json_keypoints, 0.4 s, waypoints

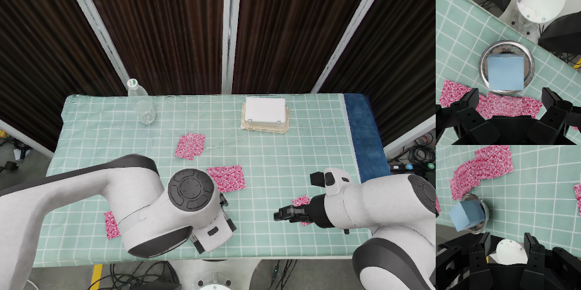R 334 -157 175, -6 50 -86, 9 -86 -51, 47. L 305 64 170, 0 0 -100, -64 77 0, 85. Camera 214 13 892, 39 5 -92, 12 -99 0
{"right": {"points": [340.8, -217.4, 278.0, 331.2, -128.4, 191.4, 337.0, -185.7, 157.6]}, "left": {"points": [305.0, 64.4, 289.9, 271.2, 104.6, 169.9, 338.4, 23.9, 169.9]}}

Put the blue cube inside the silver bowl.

{"right": {"points": [340.8, -217.3, 278.1, 331.3, -128.3, 191.4, 337.1, -185.8, 157.6]}, "left": {"points": [298.5, 100.6, 331.2, 264.9, 141.3, 211.4, 332.0, 60.6, 211.1]}}
